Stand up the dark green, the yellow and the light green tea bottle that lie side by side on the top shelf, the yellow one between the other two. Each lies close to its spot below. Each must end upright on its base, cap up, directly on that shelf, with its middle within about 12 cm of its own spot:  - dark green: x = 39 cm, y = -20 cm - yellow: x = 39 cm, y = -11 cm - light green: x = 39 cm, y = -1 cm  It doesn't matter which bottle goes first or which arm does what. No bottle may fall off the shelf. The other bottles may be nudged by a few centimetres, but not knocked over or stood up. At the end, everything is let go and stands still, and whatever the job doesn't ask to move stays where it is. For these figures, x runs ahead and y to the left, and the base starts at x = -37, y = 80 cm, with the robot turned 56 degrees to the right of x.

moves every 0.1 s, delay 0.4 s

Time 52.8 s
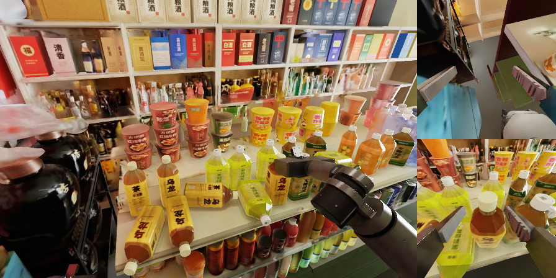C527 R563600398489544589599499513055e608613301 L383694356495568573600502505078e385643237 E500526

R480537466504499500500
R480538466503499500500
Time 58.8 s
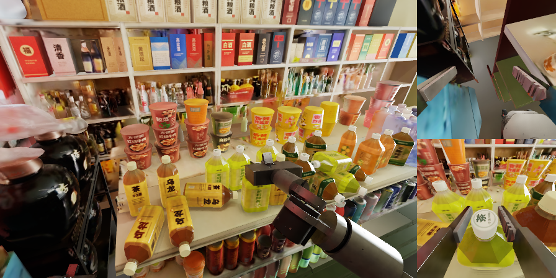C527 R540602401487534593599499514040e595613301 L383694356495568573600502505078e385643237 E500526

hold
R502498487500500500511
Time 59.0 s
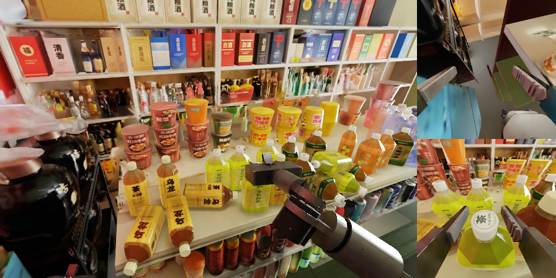C527 R540602401487534593599499514044e595613301 L383694356495568573600502505078e385643237 E500526

R503495474500500500511
R504493465
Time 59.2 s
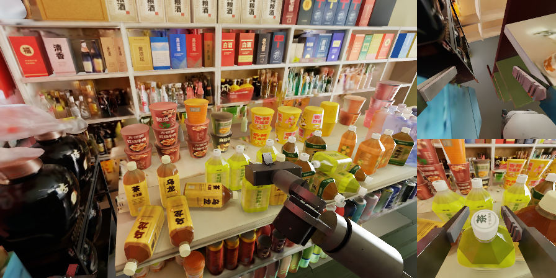C527 R540602401487535593599499514044e595613301 L383694356495568573600502505078e385643237 E500526

R504492459
R504493463
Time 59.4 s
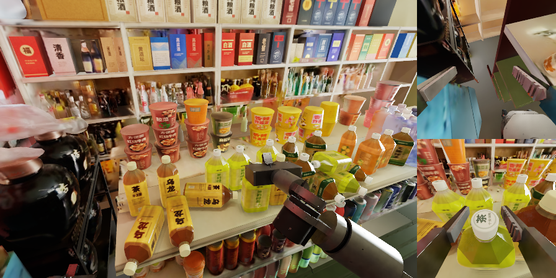C527 R540602400487535593599499514048e595614301 L383694356495568573600502505078e385643237 E500526

R504494469
R502498484e504501499
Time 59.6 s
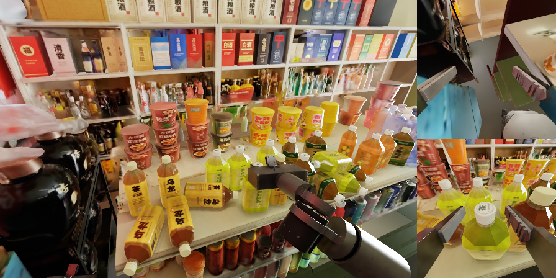C527 R541601393487535593599499514055e596616299 L383694356495568573600502505078e385643237 E500526

R500500497e505498502
hold
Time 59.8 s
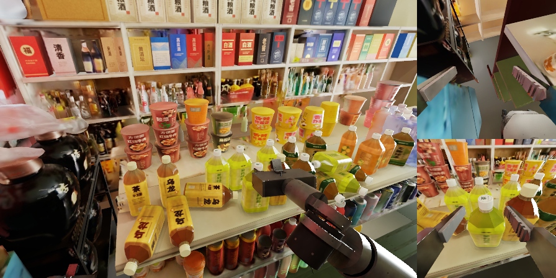C527 R542599384487535593599499514055e596618297 L383694356495568573600502505078e385643237 E500526

hold
hold
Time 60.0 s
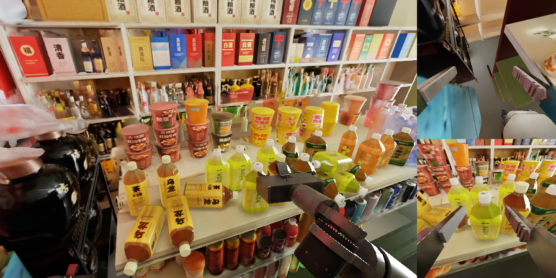C527 R543598379487535593599499514055e596619296 L383694356495568573600502505078e385643237 E500526

hold
hold
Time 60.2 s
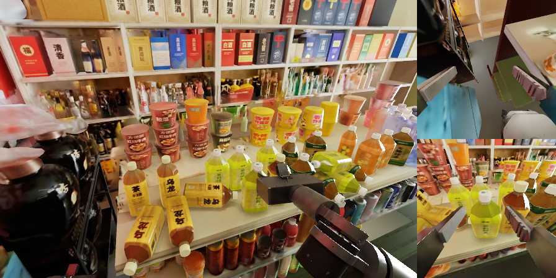C527 R543598379488535593599499514055e597619296 L383694356495568573600502505078e385643237 E500526

hold
hold
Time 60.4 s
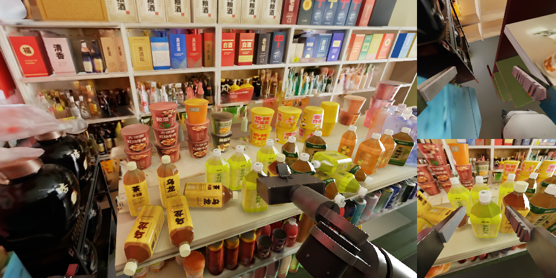C527 R543598379488535593599499514055e597619296 L383694356495568573600502505078e385643237 E500526

hold
hold
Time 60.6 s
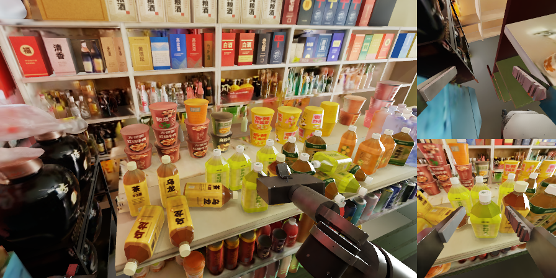C527 R543598379488535593599499514055e597619296 L383694356495568573600502505078e385643237 E500526

hold
hold
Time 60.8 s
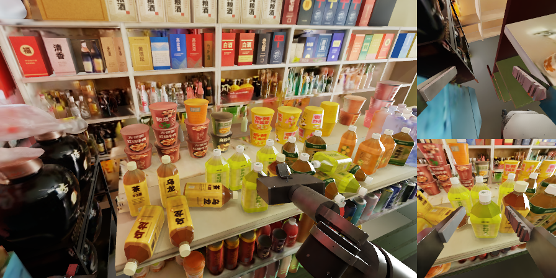C527 R543598379488535593599499514055e597619296 L383694356495568573600502505078e385643237 E500526

hold
hold
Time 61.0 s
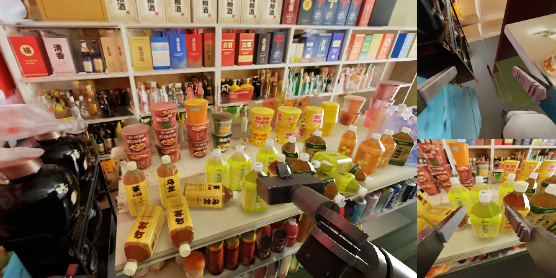C527 R543598379488535593599499514055e597619296 L383694356495568573600502505078e385643237 E500526

hold
hold
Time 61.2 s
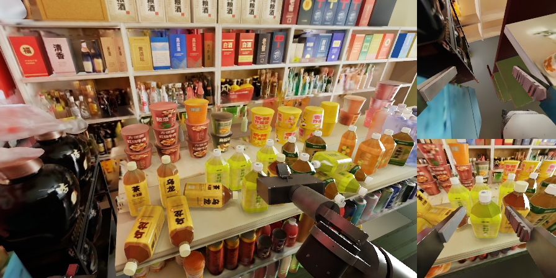C527 R543598379488535593599499514055e597619296 L383694356495568573600502505078e385643237 E500526

done
